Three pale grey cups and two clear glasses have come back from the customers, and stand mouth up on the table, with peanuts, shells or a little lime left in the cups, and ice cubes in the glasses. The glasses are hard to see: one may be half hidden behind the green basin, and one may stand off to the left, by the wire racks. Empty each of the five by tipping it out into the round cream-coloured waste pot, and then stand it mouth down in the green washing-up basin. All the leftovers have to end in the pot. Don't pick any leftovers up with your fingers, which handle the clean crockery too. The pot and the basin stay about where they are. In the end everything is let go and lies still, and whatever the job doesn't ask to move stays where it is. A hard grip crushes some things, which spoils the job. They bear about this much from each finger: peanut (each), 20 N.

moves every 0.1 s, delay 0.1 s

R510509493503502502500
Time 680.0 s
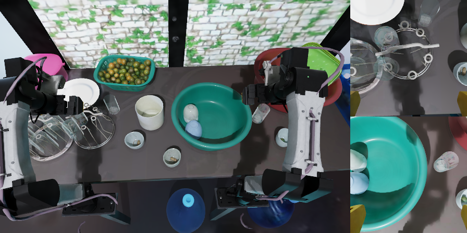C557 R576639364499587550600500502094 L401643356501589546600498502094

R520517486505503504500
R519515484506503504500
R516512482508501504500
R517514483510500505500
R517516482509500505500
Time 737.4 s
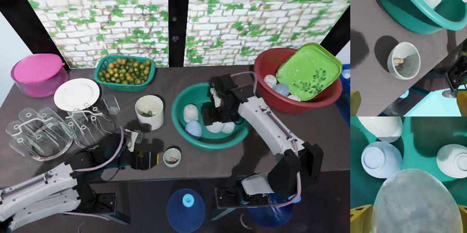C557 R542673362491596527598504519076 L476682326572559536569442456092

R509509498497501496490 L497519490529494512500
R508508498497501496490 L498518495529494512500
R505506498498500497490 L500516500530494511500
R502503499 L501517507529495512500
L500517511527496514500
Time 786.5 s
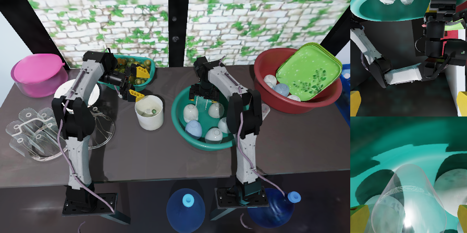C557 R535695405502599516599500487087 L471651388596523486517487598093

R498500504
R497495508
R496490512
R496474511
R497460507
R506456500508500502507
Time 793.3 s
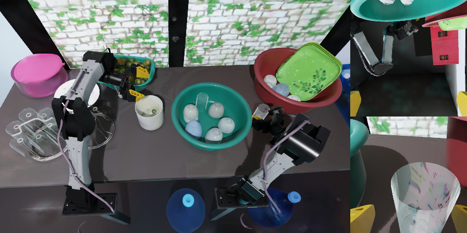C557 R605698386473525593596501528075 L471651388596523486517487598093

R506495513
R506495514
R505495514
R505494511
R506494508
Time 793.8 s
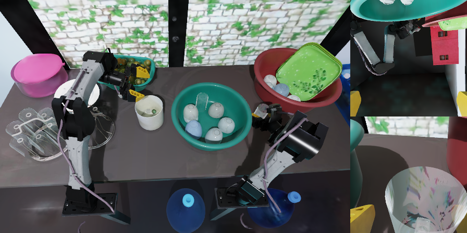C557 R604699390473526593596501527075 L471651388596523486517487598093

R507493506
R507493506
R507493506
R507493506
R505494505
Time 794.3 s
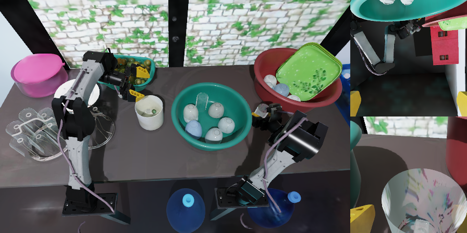C557 R605699390474525593596501527075 L471651388596523486517487598093

R503496502
R502498501
hold
hold
hold
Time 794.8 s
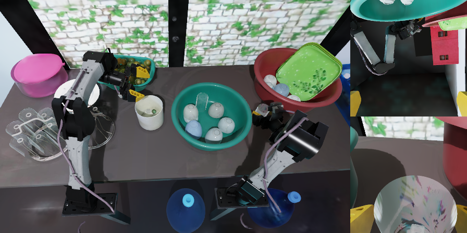C557 R605698391474525594597501526075 L471651388596523486517487598093

hold
R501500500500500500460
R500500500500500500460
R500500500500500500460
R500500499500500500460
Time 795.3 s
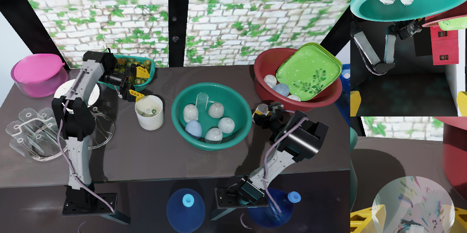C557 R606697391475524594597501526053 L471651388596523486517487598093

R500500499500500500460
R500500499500500500460
R505487496502501498490 L499499499505500503500
R510474492504501497490 L498498497510500506500
R507459490504501497490 L497496494514499510500
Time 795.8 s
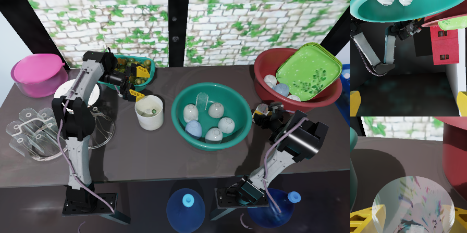C557 R606697391475525593597502526053 L471652389596523487517484597093

R504446490505500495490 L495491490516499513500
R500449494507498494490 L495488489512498511500
R497447496507498494490 L496490489512498511500
R494448495504497496490 L496495490512498512500
R493449495504497496490 L497497490510498512500
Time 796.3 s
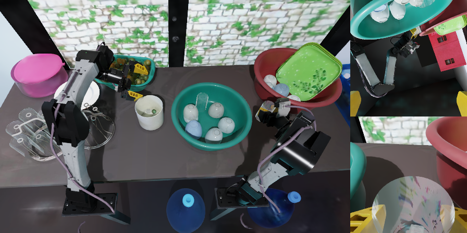C557 R606686387477528593597505523053 L469649389593536495518465592093

R491443498506497494490 L497495489512498513500
R485444497504497496490 L497494488514499513500
R485448496503497497490 L497494488513499512500
R480447498503497497490 L496493488515499512500
R476448498502497498490 L496494488516499513500
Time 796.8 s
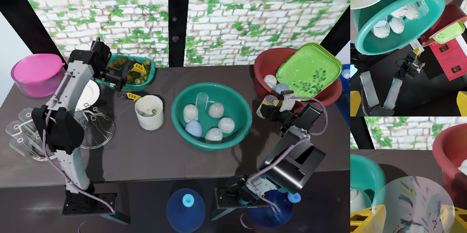C557 R602671385475531592597508524053 L467647387588547504522452585093

R476452498501497498490 L496495489515499512500
R473453498501497499490 L495494488516499513500
R470455497499497500490 L494495488516498514500
R471460497499498500490 L494496489515498513500
R469461497500498500490 L494494489516498513500
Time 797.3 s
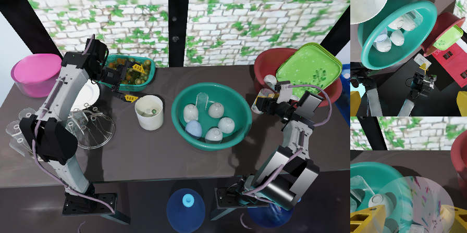C557 R591659383470537588595515527053 L465643383581556516528438574093

R465464496498498502490 L493495489516498513500
R467468496498498502490 L493496489515498512500
R466469496498499502490 L492496489515498513500
R464472496497499503490 L492496489516498513500
R465474495497499503490 L492497490515498513500
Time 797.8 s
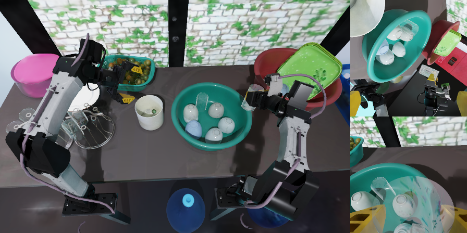C557 R577653382464545582593522529053 L463640380574561529535428560093

R464475495496499504490 L492496490516498513500
R462477495495500504490 L491496490517497513500
R463478495496500504490 L491497490516497513500
R463479495496500505490 L490497489515497513500
R462480495495501505490 L489498490516497513500
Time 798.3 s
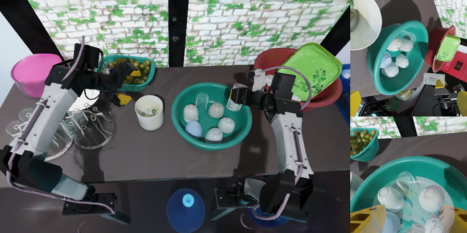C557 R560650381458553574590531530053 L461637376567561542543422545093

R462481495495500505490 L489499491516497513500
R462484496494500506490 L489498491516496513500
R462489497493501506490 L489498491516496513500
R462493498492501506490 L489499491515496513500
R462494498491501506490 L488499491516496513500
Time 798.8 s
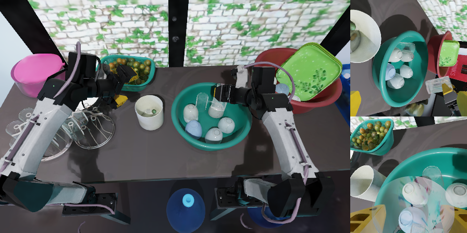C557 R543648378452559565587539529053 L459634372559558556552419528093

R461493498491501507490 L488499491516496513500
R461493498491501507490 L488500491516496513500
R460493497491500507490 L487500492516495513500
R459494497491500507490 L487500492516495514500
R460494497491500507490 L487501492515495513500
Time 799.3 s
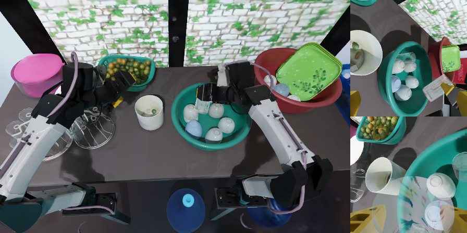C557 R526649377446565554584548525053 L457631368553550568560421512093

R459495497491500507490 L487501493516495513500
R458495497491500507490 L487502493516495513500
R459494496491500507490 L487502493515495513500
R459495496490500507490 L487503493515494514500
R458495496490500508490 L487502493516494514500
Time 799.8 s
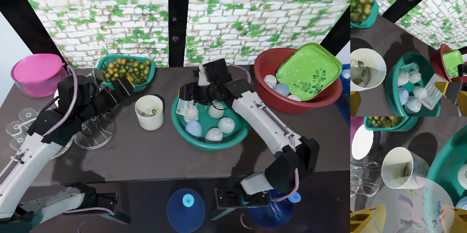C557 R509652376441569542580557520053 L455629365547540579569428496093

R460495497490500507490 L487503493515494513500
R459496496490499508490 L486504494515494513500
R457495496489499508490 L487505494516494514500
R460495494490498508490 L488506495514494513500
R460494493489498509490 L489507496514493513500
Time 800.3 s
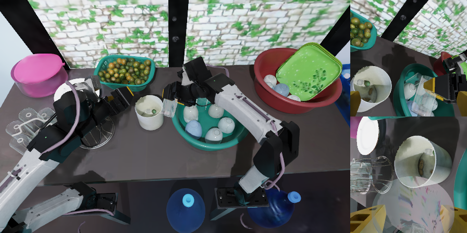C557 R493655376437571532577563511053 L453628361541525587576438482093

R463494493489498509490 L490507497514493513500
R465493493490497509490 L490508497512494513500
R473492493492497508490 L490508498509494511500
R477491493493497507490 L491507499508494509500
R478489493494498507490 L493508499507495508500
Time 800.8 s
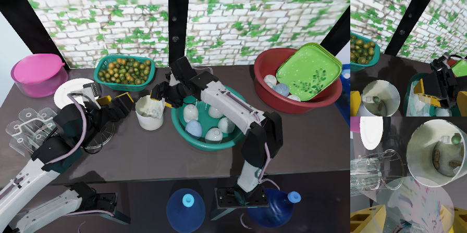C557 R481658376433571522573568503053 L451628359537513592583450474093

R479489493495497507490 L494509500506495508500
R481491492495497506490 L494509500505496507500
R483491494496497506490 L495508500505496506500
R484490494496497506490 L495507499504496506500
R484490494496497506490 L496507499504496506500
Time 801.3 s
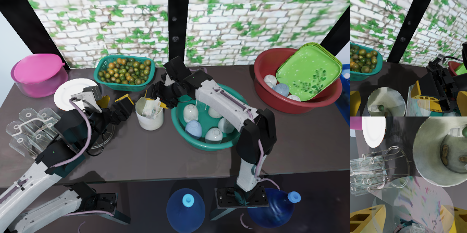C557 R476658375431570518571570499053 L451628359535506593586458471093

R483489494496497506490 L496507499504496505500
R486489493498497505490 L495508500503497504500
R489489493499497505490 L495508500501497504500
R492488494499497504490 L496507501500497503500
R493488495500497504490 L496506501500497502500
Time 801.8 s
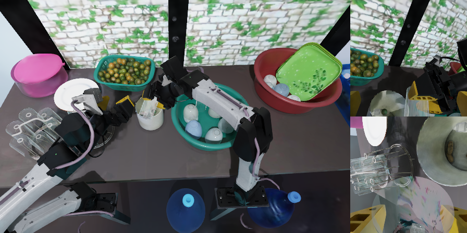C557 R474659375430570516570571496053 L451628359534503594587462469093

R493489495500497504490 L496506501500497502500
R493489494500497504490 L496505501
R494490495500497504490 L497502500
R495492497500498503490
R498495499
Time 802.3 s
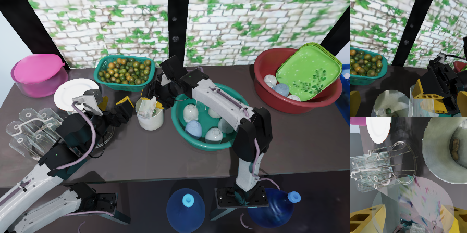C557 R472657374428568514568573497053 L449630359532504595589464471093

R499497500
hold
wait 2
R487502499494500502490 L505508505506500503500
R474504497488499504490 L508516511512499506500
R471508497482500505490 L509525514514498512500
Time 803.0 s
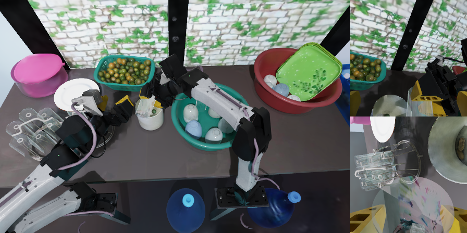C557 R470655374426566512566575497053 L450628359532496595588464469093

R476513497478501505490 L510532517513497516500
R486512499475503506490 L507526513507498514500
R492508501475503507490 L503518507501498511500
R497505504474504507490 L501507503500499506500
R500502507474505508490 L499499501
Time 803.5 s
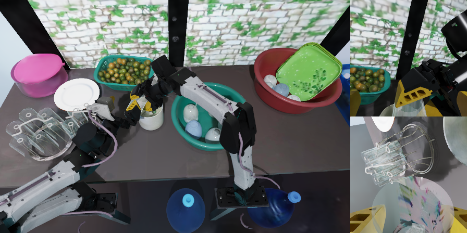C557 R460659374421561497560577477053 L453637364531487594592479467093

R503502510473506508490 L500501503
R505502509472506508490 L501504505
R505503508471506507490 L503507507
R505503506471505506490 L503509508
R506505506471505506490 L503510508
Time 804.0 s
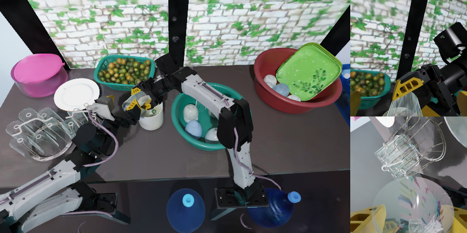C557 R460658377414549487548572450053 L454636364531485594592480467093

R506506506471505505490 L503510508
R508508505471504504490 L502508507
R510513503470504502490 L502507507
R509517502477503500490 L502508508
R508519500483502498490 L502509509
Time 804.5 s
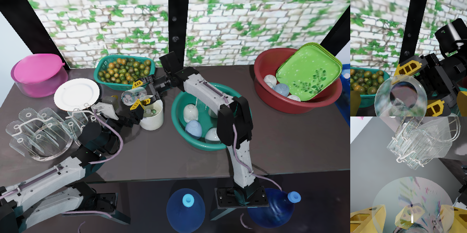C557 R460654380408535481538561430053 L456640367531486594592481467093

R507518500489501498490 L502509509
R507518500492500498490 L502509508
R507517501493500497490 L502509508
R507517502494500497490 L502509508
R506515502495501497490 L503512511
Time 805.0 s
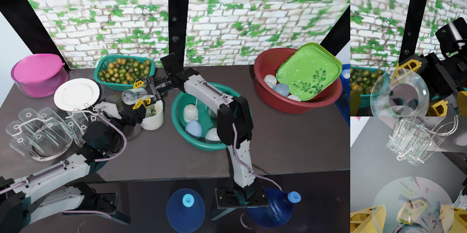C557 R460656380408533478538555425053 L457642369531486594592481467093

R504511501497501498490 L504514513
R502505500 L504516513
L503513510
L502510509
L502509508
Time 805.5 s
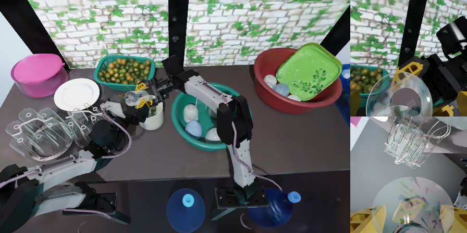C557 R462659380409534477538551423053 L459646372530486594593481467093

L502509509
L502510509
L502509509
L502507507
L501505505
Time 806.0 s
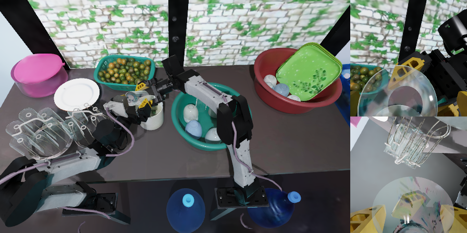C557 R462659380409534477538551423053 L460649375530486594593481467093

L499502504
L499501504
L499502504
L499501503
L500500503
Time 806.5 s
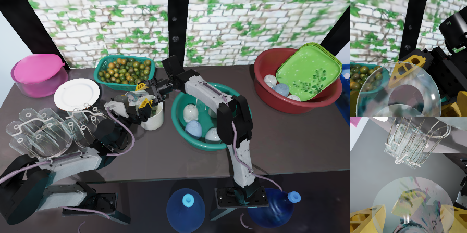C557 R462659380409534477538551423053 L460650375530487594593482468093

hold
hold
hold
L500498500
L500498500
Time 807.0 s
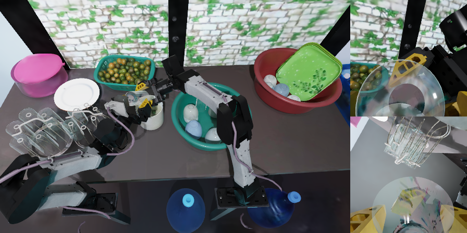C557 R462659380409534477538551423053 L460650376531487594593481467093

L500498500
L500498500
L500498500
L500498500
L500498500500500500460
L500498500500500500460
L500498500500500500460
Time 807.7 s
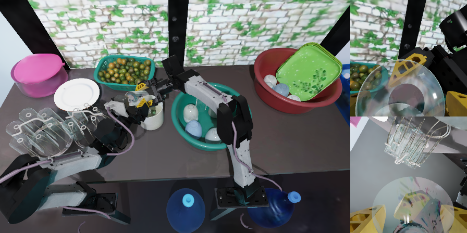C557 R462659380409534477538551423053 L460650376531487594593481467063

L502498499501501500460
L502498499501501500460
L502498499500501500460
L502498499500501500460
R505489502503500502540 L501498500
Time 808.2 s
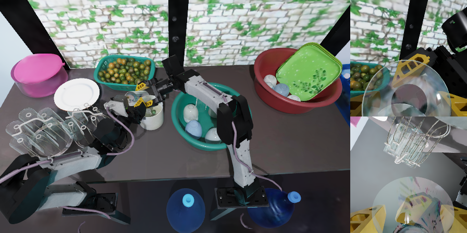C557 R462659380409534477538551423053 L460650376530488595593481468053

R511478503505500503540 L501498500
R521468505506500504532 L501497500
R530461506508500504500 L500495500
R532456505510499505500 L499495500
R534455502513500506500 L499496500
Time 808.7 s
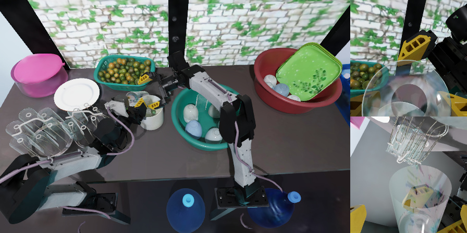C557 R468655383409534478537549421093 L460651376531489594593481467053

R535457500514500505500 L499496500
R534463498513501503500 L499496500
R536467499513503502500 L496487494503499498490
R538470499514504501500 L492479489504499497490
R536473497512505500500 L490475487505499497490
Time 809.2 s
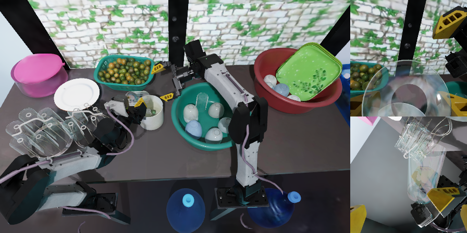C557 R483643384407534485533557425093 L460649375531488594592481467053

R538478496512506498500 L499478489503500498490
R540486496511507496500 L508485493499500500490
R539492497510508495500 L514489496
R540495499510510493500 L520488498498500500490
R542496497509511492500 L525490502496500500490
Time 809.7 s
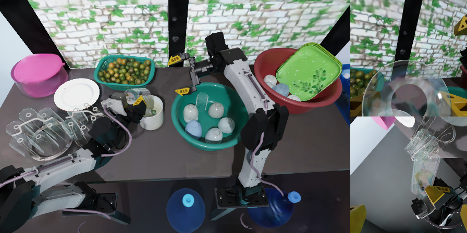C557 R498633384407536498526566429093 L462641372533486593591480464053

R540497497509510492500 L527495504495499502490
R541497497509511491500 L531503507493499503490
R542500497509511491500 L535506509491499504490
R542501497508512491500 L536506510491499503490
R541502496508512490500 L538506510491499503490
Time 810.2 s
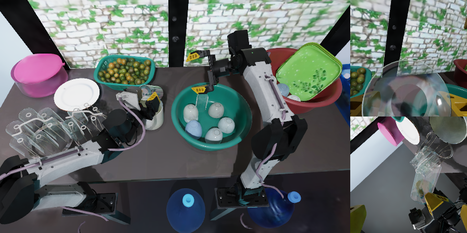C557 R515629384410541516521571433093 L476639373537494593591481463053

R540502495508512490500 L538506511491499503490
R541503495508512490500 L540508511491500503490
R530506497505509491500 L526507508494499502490
R530507496504509491500 L527509507493499502490
R533508496504510491500 L532510508491499503490
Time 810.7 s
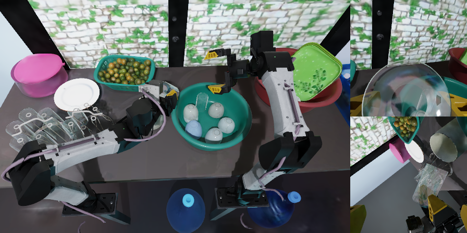C557 R529626382417546533517576437093 L491640377539507592591482463053

R540506496506512490500 L541511510490500504490
R529505495505509491500 L529510507493500502490
R529505495505509491500 L528511507494500502490
R532508495504510491500 L532512508493500504490
R540508495504512490500 L542514509491501505490
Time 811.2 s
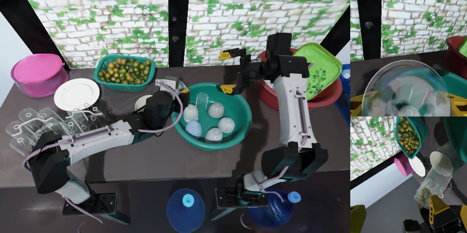C557 R541624381426548547514579441093 L504642380540519590591483463053

R529508495503509491500 L531514505493500503490
R528507495503509491500 L530514504494500502490
R531508495503510491500 L533514505493500503490
R538508495504512490500 L541516507493501504490
R528508495503509492500 L531517504495501503490
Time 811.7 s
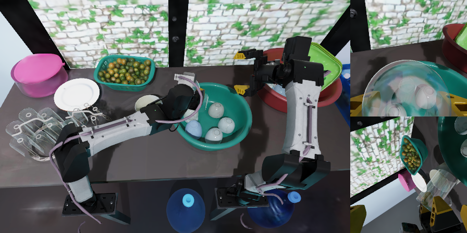C557 R554623380437550560512582444093 L518645383541530586591484462053

R528507495503508491500 L531520503495501504490
R532507496504510491500 L534520502494501505490
R537507496504512490500 L541520502494501504490
R537506494504512490500 L540525500493501505490
R535506495504511490500 L534527500493501506490
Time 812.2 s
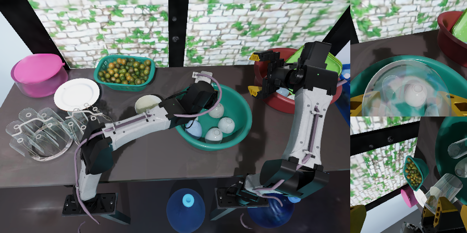C557 R567622379450550571510584447093 L532649385541539582591486461053

R532507496503510490500 L527525501494500505490
R524509496502508492500 L520520500496500504490
R521509497501507493500 L511519498497499503490
R518509497501506494500 L505519497498499504490
R517508497501505494500 L502521496497499505490
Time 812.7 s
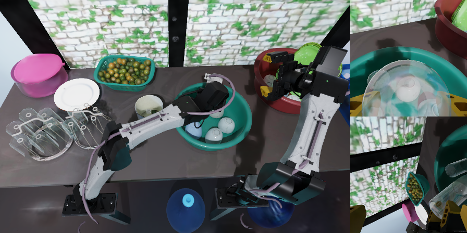C557 R577621377462549578511587451093 L540655385540546579591488461053

R515508496500505495500 L502522497497499505490
R514508497500505495500 L503523497498500505490
R513508497500505495500 L503522497498500505490
R513509497500505495500 L502524497497500505490
R513509497499504495500 L501525497497500506490
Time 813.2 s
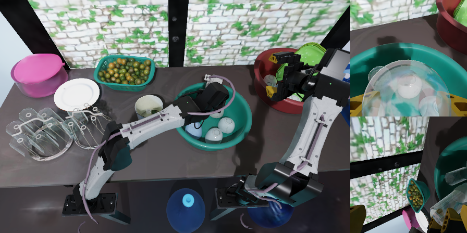C557 R581621377467548581511587453093 L540656384539549578591489461053

R510509497499503496500 L502525497497499506490
R507509498499502496500 L502523498498499505490
R504509498498502497500 L502521498499499504490
R504509498498502497500 L502517498499499503490
R504509498498502497500 L502517498499499504490
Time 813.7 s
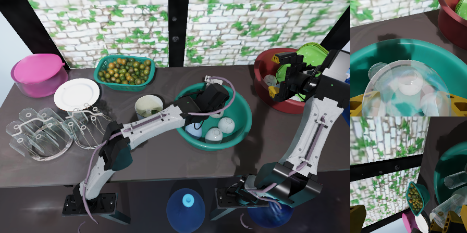C557 R583621377470548582512588453093 L540658384538551577592490461053

R504509498498502497500 L501517498499499504490
R503507499499502498500 L500515499499499503490
R502504499 L498510500
L497505501
L498502501
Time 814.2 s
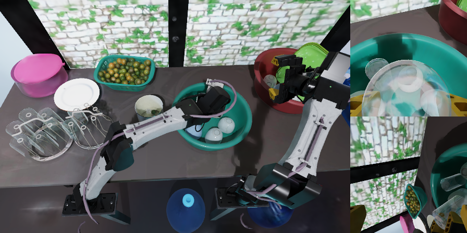C557 R584623376472550582513587452093 L541662383537552577592492461053

L498502501
L499502501
hold
hold
hold
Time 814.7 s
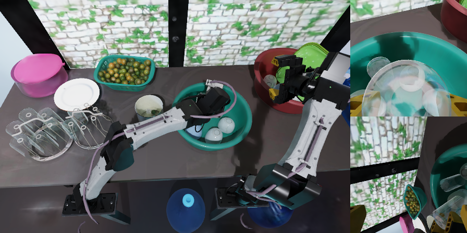C557 R584623376473550582513587452093 L540663383536553577592493462053

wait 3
L502510502499500502490
L504522503497500505490
L506534505495500507490
L506538505495500507490
L506535505496500505490
L506530505497500503490
L504514504
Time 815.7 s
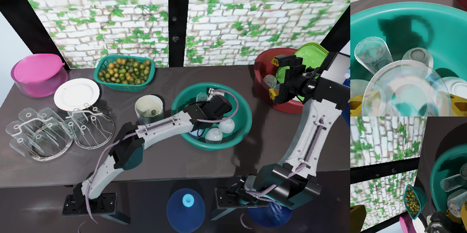C557 R584623376473550582513587452093 L541681384529561573592501462053

L503512503
L503510503500500497490
L501518501
L498518499
L498517500
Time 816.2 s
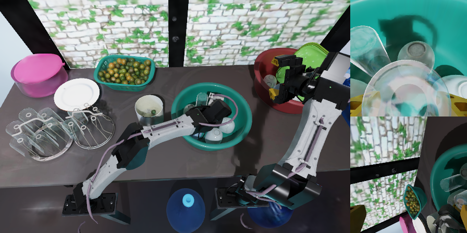C557 R584623376473550582513587452093 L543688385529561573593501462053

L498516500
L499517500
L498516500
L499513500
L499514499
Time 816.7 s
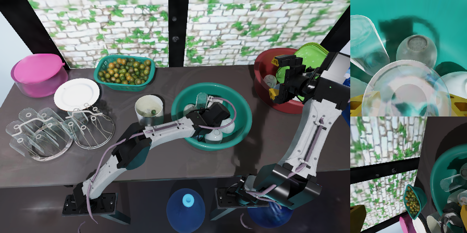C557 R584623376473550582513587452093 L543692385530561574593500462053

L499515500
L499516500
L498514500
L498511499
L498507500
